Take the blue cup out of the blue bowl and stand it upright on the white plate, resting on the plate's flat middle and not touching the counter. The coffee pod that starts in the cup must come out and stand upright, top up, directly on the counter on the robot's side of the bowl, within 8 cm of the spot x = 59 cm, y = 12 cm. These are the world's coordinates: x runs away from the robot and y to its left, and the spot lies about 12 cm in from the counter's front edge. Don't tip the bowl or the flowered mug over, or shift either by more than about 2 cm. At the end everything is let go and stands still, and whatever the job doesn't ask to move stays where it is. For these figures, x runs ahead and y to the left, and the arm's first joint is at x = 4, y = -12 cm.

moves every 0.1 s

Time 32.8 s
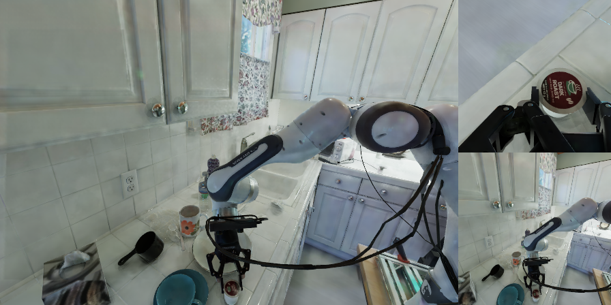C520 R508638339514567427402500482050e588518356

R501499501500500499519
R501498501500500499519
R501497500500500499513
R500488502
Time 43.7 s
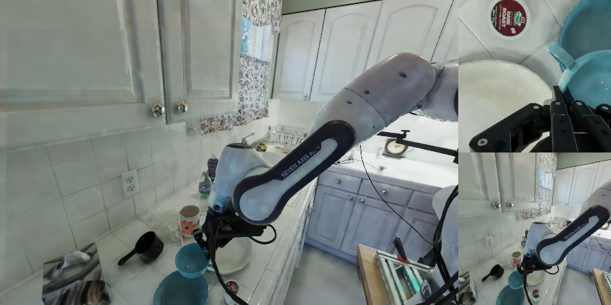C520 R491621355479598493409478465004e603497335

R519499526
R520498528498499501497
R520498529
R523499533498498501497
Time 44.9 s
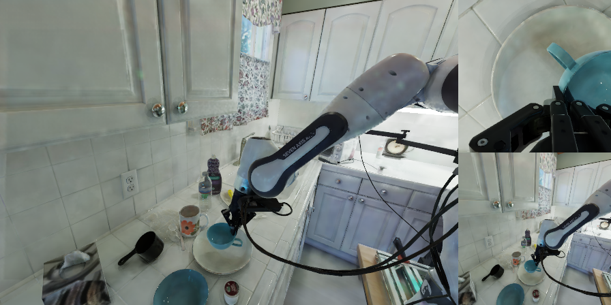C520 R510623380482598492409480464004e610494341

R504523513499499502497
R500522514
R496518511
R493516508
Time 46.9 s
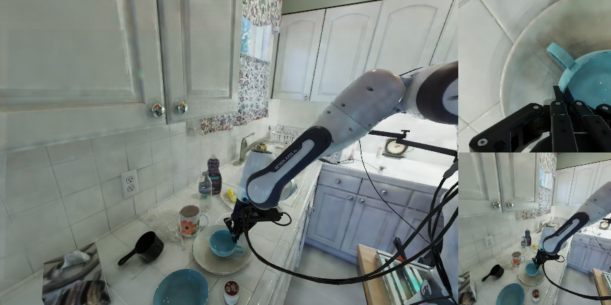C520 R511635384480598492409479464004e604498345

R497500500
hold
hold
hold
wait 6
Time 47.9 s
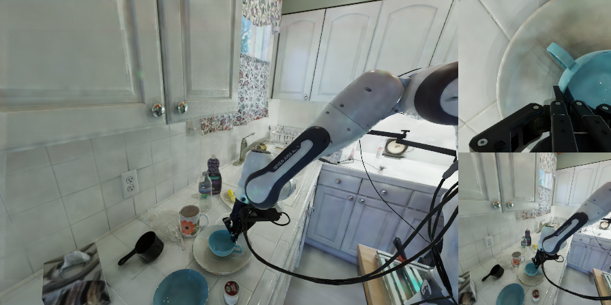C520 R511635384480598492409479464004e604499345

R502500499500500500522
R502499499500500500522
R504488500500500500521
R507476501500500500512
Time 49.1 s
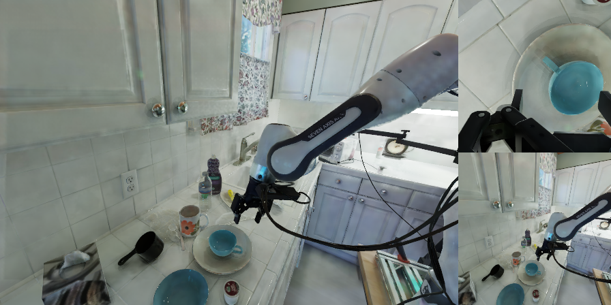C520 R520611378478597491410476464085e624487337

R513499500502501498507
R510498501
R507497500
R504496500
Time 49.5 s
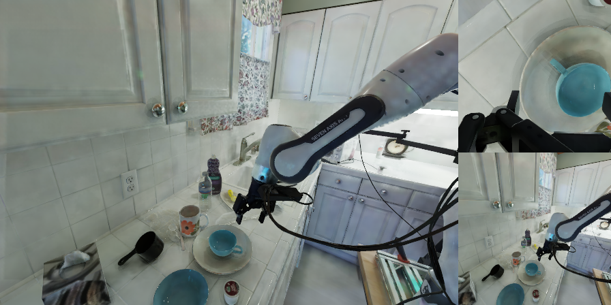C520 R523612378480598492409479464088e625487337

R502496500
R501498500
hold
hold
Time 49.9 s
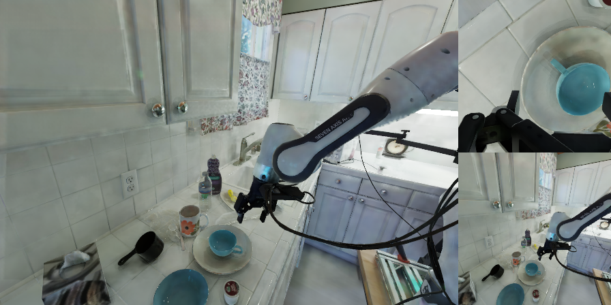C520 R523611378480598492409479464088e627486336

hold
R498501501
R498501501
R498501501
R498501501
R498501501
R498501501
R498501501
R498501501
R498501501
R498501501
R498501501
R498501501
R498501501
R498501501
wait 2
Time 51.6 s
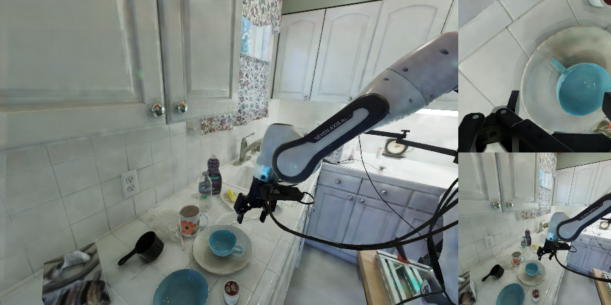C520 R523611378480598493409479464088e626487336

done
